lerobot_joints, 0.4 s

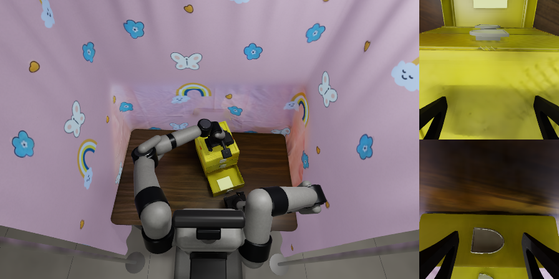R joints -44 53 -116 -104 -119 25 -40, 250 -125 45, 63 23 -75, -34 94 1, 65. L joints -65 17 -70 -82 -24 -12 -78, 451 -54 233, 0 0 -100, -35 94 0, 88. Camera -118 -2 1292, 50 0 -86, 0 -100 0
{"right_j1.pos": -43.8, "right_j2.pos": 53.1, "right_j3.pos": -116.0, "right_j4.pos": -103.6, "right_j5.pos": -118.8, "right_j6.pos": 24.8, "right_j7.pos": -40.5, "right_grip.pos": 73, "left_j1.pos": -65.3, "left_j2.pos": 16.7, "left_j3.pos": -70.3, "left_j4.pos": -82.2, "left_j5.pos": -24.4, "left_j6.pos": -12.4, "left_j7.pos": -77.6, "left_grip.pos": 98}

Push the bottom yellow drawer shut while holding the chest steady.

{"right_j1.pos": -44.2, "right_j2.pos": 52.7, "right_j3.pos": -115.5, "right_j4.pos": -102.9, "right_j5.pos": -118.4, "right_j6.pos": 23.8, "right_j7.pos": -39.5, "right_grip.pos": 74, "left_j1.pos": -65.3, "left_j2.pos": 16.3, "left_j3.pos": -70.6, "left_j4.pos": -81.1, "left_j5.pos": -23.9, "left_j6.pos": -13.1, "left_j7.pos": -77.2, "left_grip.pos": 100}
